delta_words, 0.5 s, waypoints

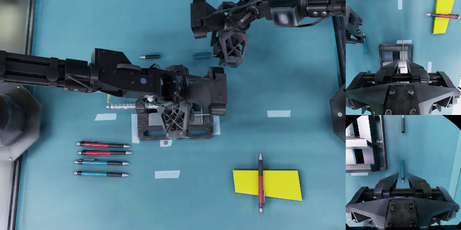R 80 732 337, -33 94 -1, -1 0 100, 27. L 12 690 163, 34 94 0, 1 0 -100, 22. Camera 782, -4 98 22, 100 4 0

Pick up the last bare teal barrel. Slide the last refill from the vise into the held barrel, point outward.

R left 3 down 35 away 1 tipleft 1 open 1 L right 2 down 34 near 2 tipnear 1 ccw 1 open 1
